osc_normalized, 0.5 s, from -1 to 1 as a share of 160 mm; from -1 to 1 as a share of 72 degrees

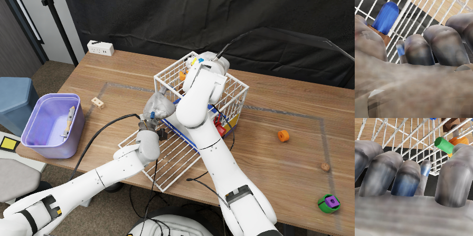R 644 22 307, 22 38 -90, -80 59 5, 41, tips -49 -145 219, -53 -206 221, -19 -163 137, 1 -168 131, 22 -172 125. L 642 84 175, 66 -63 -41, 69 72 -1, 56, tips -47 131 216, -49 207 218, -11 152 137, 10 155 132, 31 158 127. Camera 35 -43 880, 58 12 -80, 21 -98 0

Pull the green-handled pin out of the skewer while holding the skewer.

[0.051, 0.056, -0.129, 0.026, -0.019, 0.028, 0.28, 0.007, -0.019, -0.003, 0.010, 0.019, -0.002, 0.000, 0.000, 0.000, 0.000, 0.000, 0.000, 0.000, 0.000, 0.000, 0.133, -0.085, -0.111, -0.001, 0.000, -0.003, 0.07, 0.010, 0.022, -0.001, 0.009, -0.020, 0.000, 0.000, 0.000, 0.000, 0.000, 0.000, 0.000, 0.000, 0.000, 0.000]
